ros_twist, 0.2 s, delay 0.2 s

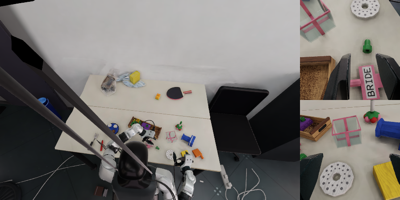R 182 -262 86, 93 21 -31, 16 -97 -17, 83. L 254 -81 63, -24 -72 -65, -94 34 -3, 32. Camera -119 -57 1012, 62 3 -79, 8 -100 3

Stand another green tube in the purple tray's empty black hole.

right_twist: {linear: {x: 0.000, y: 0.000, z: 0.000}, angular: {x: 0.00, y: 0.00, z: 0.00}}
right_gripper: {position: 0.083}
left_twist: {linear: {x: 0.006, y: 0.005, z: 0.003}, angular: {x: 0.00, y: 0.01, z: 0.01}}
left_gripper: {position: 0.033}
